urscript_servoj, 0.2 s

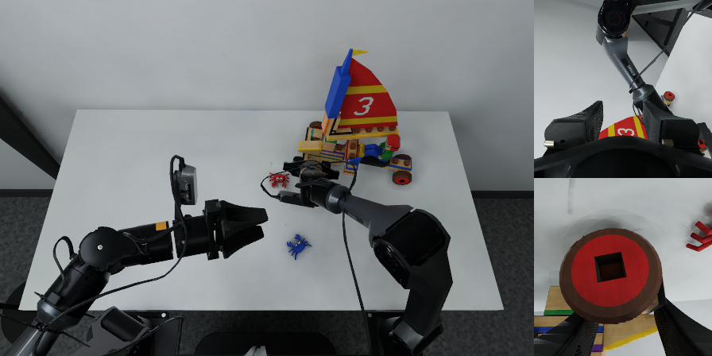R joints 36 114 -66 -66 30 -80, 429 -114 53, 65 -10 -75, 18 98 2, 47. L joints -28 51 -48 -79 48 -20, 156 26 371, 24 -95 -18, -25 12 -96, 44. Camera -4 14 884, 42 -1 -91, 1 -100 1
servoj([0.6301, 1.9977, -1.1544, -1.1488, 0.5281, -1.4010]) # right
rq_move(135) # right
servoj([-0.4911, 0.8823, -0.8310, -1.3753, 0.8414, -0.3429]) # left
rq_move(144) # left

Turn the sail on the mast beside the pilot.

servoj([0.5880, 1.9642, -1.2303, -0.8597, 0.5202, -1.7205]) # right
rq_move(171) # right
rq_move(142) # left
